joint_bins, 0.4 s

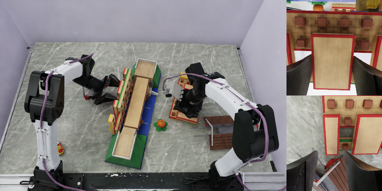R joints 15 90 62 -53 -11 -56, 278 -224 85, 11 23 -97, 95 -32 4, 46. L joints -13 123 86 -57 57 -88, 349 67 114, -19 -82 -54, 97 -23 0, 64. Camera -189 9 974, 52 -4 -85, -2 -100 3

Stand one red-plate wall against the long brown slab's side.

128 128 128 128 128 128 137 128 128 128 128 128 128 68
